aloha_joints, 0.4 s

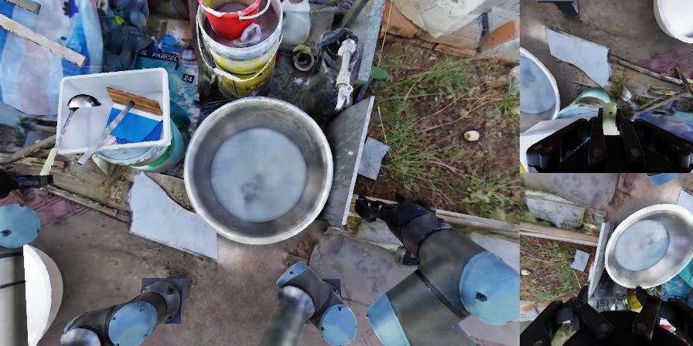R joints 45 -128 111 -95 -71 -42, 368 -365 615, 47 0 -88, -1 100 -1, 88. L joints 104 -102 103 -105 -94 15, 422 534 546, 25 0 -97, 1 100 0, 25. Camera 314 -74 1202, 19 0 -98, 0 -100 0
[1.821, -1.781, 1.790, -1.829, -1.645, 0.269, 0.28, 0.781, -2.232, 1.944, -1.657, -1.234, -0.729, 1.00]

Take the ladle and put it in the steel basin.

[1.806, -1.823, 1.659, -1.734, -1.676, 0.299, 0.00, 0.897, -2.187, 1.918, -1.648, -1.225, -0.807, 0.63]
